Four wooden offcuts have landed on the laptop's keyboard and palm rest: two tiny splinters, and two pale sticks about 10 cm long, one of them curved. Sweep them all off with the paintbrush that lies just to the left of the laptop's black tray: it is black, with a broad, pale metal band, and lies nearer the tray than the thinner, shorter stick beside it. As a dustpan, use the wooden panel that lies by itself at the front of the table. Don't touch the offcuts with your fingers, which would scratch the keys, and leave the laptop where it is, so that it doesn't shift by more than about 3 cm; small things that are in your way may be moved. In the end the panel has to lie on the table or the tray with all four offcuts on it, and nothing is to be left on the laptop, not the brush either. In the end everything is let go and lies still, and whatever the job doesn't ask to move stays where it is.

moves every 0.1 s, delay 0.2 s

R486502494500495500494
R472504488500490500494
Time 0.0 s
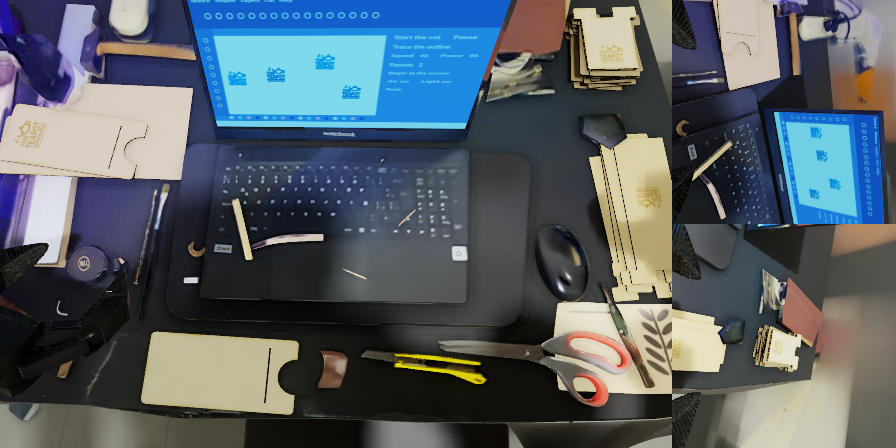C574 R597631301488561578598497518095e579577170 L426632284527560575594498467095e430562158

R465507485499488500495e517484485
R478506489499493500500e519486490
R478506488499492500494
R470505487499489500494
R465507484498488500495
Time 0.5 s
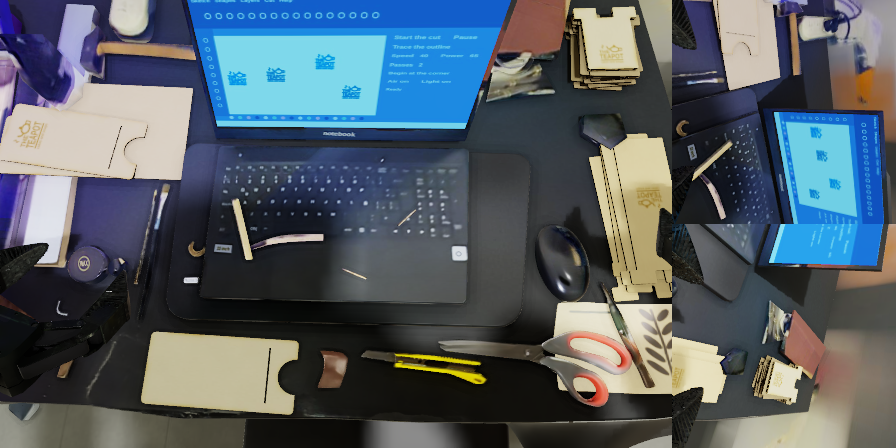C574 R585633296477560576595497531088e583573166 L426632284527560575594498467095e430562158

R477504490499492500500
R477504490500492500494e512491497
R471505487500489500494e514490497
R466508483498488500495
R478506489499492500500
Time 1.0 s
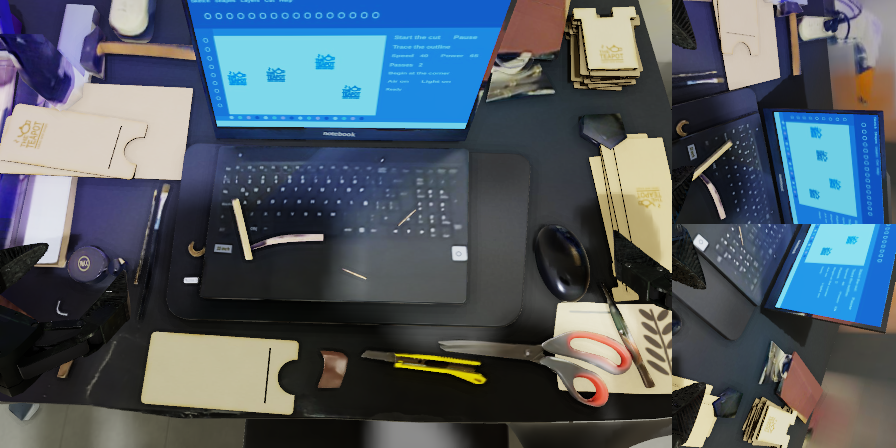C574 R571634291464561571588497547081e587569163 L426632284527560575594498467095e430562158

R476503490500492501493
R471506486499490500494
R466507484499488500495
R477504490499492501500
R478505489499492501494
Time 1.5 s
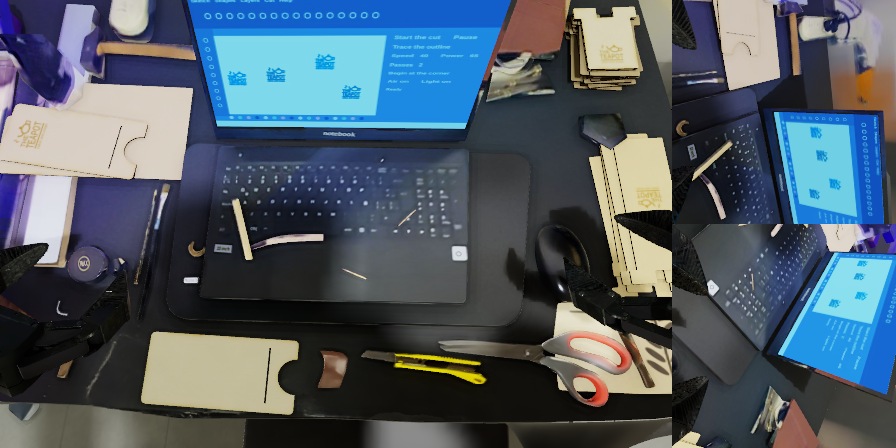C574 R557637285453562563579498561073e591567163 L426632284527560575594498467095e430562158

R472507487500490500494
R466508484500488500495
R478505489499492500500
R479505490499492500494
R473508486500489500494
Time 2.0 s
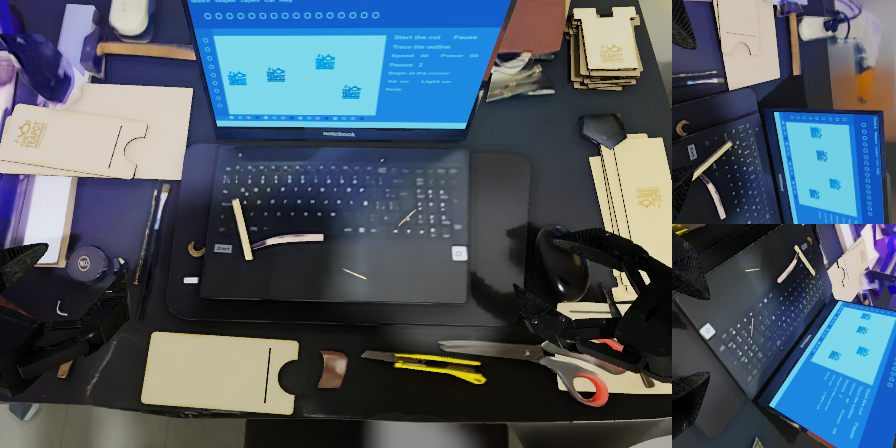C574 R543640278442562554568499574066e594567165 L426632284527560575594498467095e430562158

R467509483500488501495
R479506489499493500500
R479506490500494500495
R474509486500493500495
R469511482499492500500
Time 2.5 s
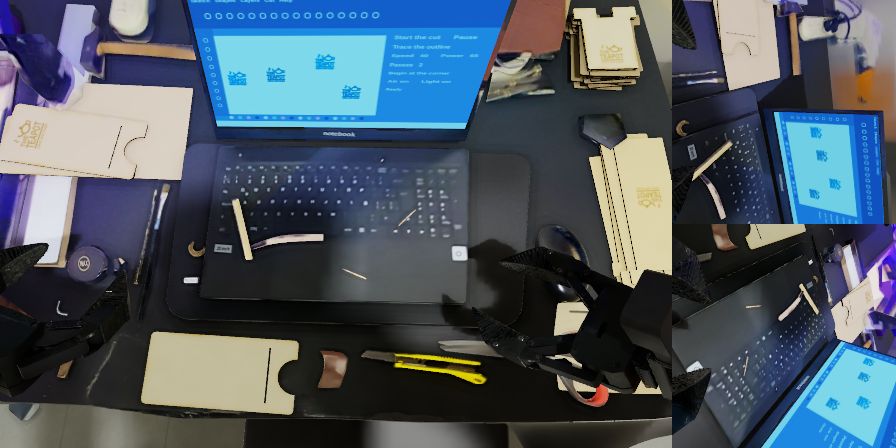C574 R531643272435562544556500583060e596568168 L426632284527560575594498467095e430562158

R479506489500495500500
R480507489500495500495
R475511486500493499495
R469512483500492500500
R479506489500495501500
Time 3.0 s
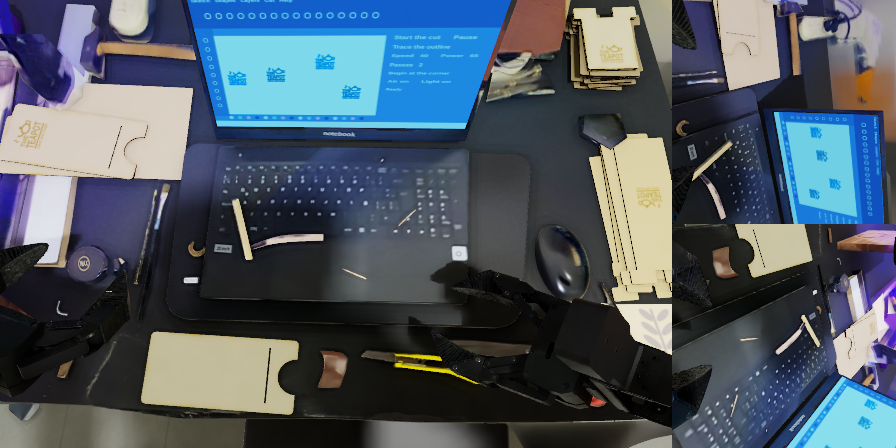C574 R519648265431563536546499589054e595570170 L426632284527560575594498467095e430562158

R479508489499495500495
R474511485500493500500
R469513482500493501500
R481508489500496500500
R480507489500495500495
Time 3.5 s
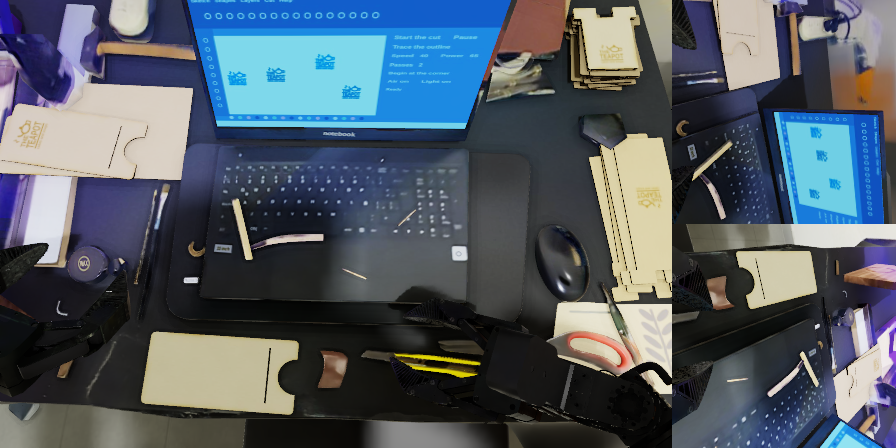C574 R506654258428563528535500594048e592573173 L426632284527560575594498467095e430562158

R475511485500493500495
R469513481499492500500
R479508489499495500500
R479508490500496500495
R475512485500494500500
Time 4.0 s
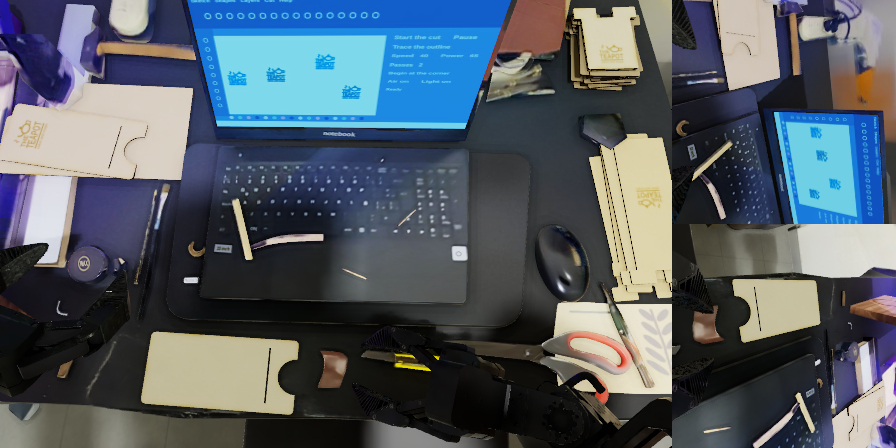C574 R495659250425564519525500597043e588577176 L426632284527560575594498467095e430562158

R471511482500493501500
R480508489500495500500
R483506492500496500495
R484506492500496500500
R484506491500496500500
